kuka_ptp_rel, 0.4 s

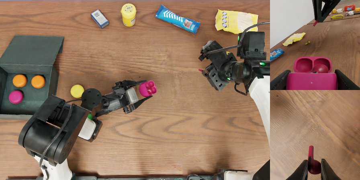R joints -3 86 67 -47 -21 -42, 350 -206 165, 39 34 -86, 68 -73 2, 15. L joints -23 111 23 85 45 14, 298 -10 138, 37 -93 -2, -91 -35 -23, 49. Camera 31 31 906, 33 -1 -94, -1 -100 1

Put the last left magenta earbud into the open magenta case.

R: PTP_REL {A1 8.90, A2 8.09, A3 17.38, A4 -18.28, A5 1.07, A6 -18.05}
R: GRIP(10.6)
L: GRIP(37.9)
